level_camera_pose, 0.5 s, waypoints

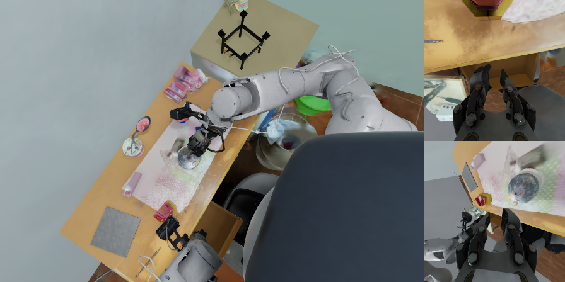R -71 731 140, -53 73 -43, 56 68 48, 25. L -63 828 -139, -13 99 11, 66 1 75, 18. Camera 972, 0 97 24, 100 0 0
R482683285447573457556568548025 L484707215487599511566501575018

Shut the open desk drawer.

R483680302454580463560560554026 L496713206483597515567501575009
